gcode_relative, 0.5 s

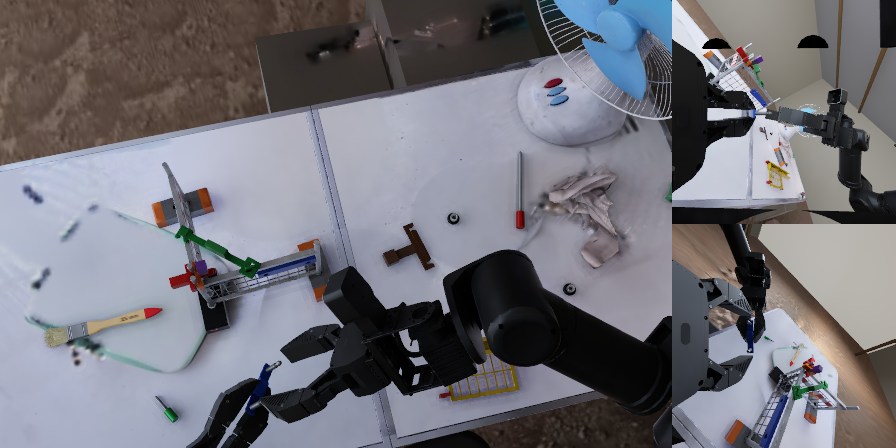R 287 57 165, 14 78 -61, 69 -51 -51, 81. L 287 89 127, 63 -78 -7, -71 -53 -46, 14. Camera 150 21 1112, 32 -11 -94, -33 -94 0

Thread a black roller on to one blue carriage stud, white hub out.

T1 G91 G1 X0.5 Y-10.2 Z5.9 A-0.2 B-0.1 C-0.1 S77.5
T2 G91 G1 X0.0 Y0.0 Z0.0 A0.0 B0.0 C0.0 S0.0
